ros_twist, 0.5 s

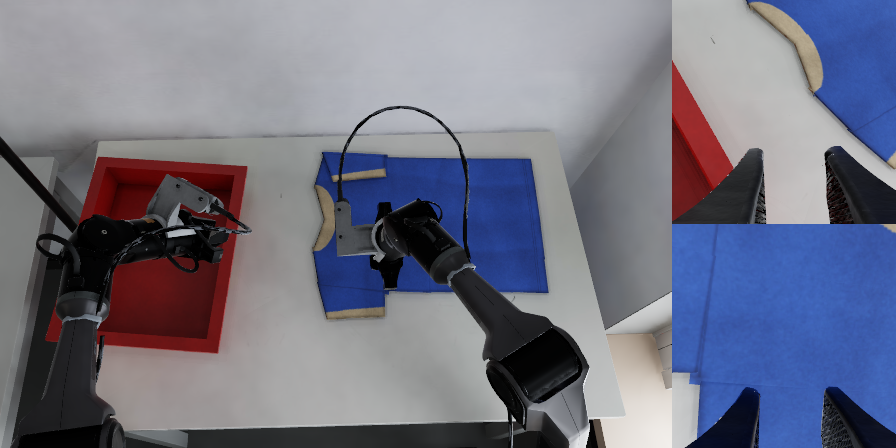R 385 -63 92, 15 10 -98, 99 5 16, 28. L 375 205 214, 42 -53 -74, -56 -79 24, 27. Camera 12 17 1035, 42 0 -91, 0 -100 0

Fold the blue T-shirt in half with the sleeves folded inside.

right_twist: {linear: {x: -0.069, y: 0.033, z: -0.015}, angular: {x: -0.07, y: 0.12, z: 0.02}}
right_gripper: {position: 0.028}
left_twist: {linear: {x: -0.023, y: 0.019, z: 0.029}, angular: {x: -0.29, y: 0.04, z: 0.28}}
left_gripper: {position: 0.028}
